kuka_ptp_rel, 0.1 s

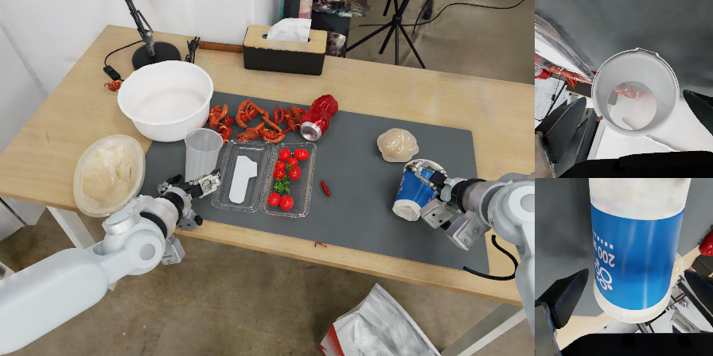R joints -108 -45 89 67 2 39 -48, 706 -278 51, 67 26 -69, 23 82 53, 99. L joints 85 49 -62 -107 13 5 34, 649 219 32, 90 -5 -44, -12 93 -36, 98. Camera 146 -35 749, 58 11 -81, 19 -98 0

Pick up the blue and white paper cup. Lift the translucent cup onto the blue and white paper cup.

R: PTP_REL {A1 -0.45, A2 -0.33, A3 -0.04, A4 -0.30, A5 -0.25, A6 -0.15, A7 0.49}
R: GRIP(96.2)
L: PTP_REL {A1 -0.11, A2 -0.05, A3 0.00, A4 -0.02, A5 -0.04, A6 -0.10, A7 0.05}
L: GRIP(94.9)
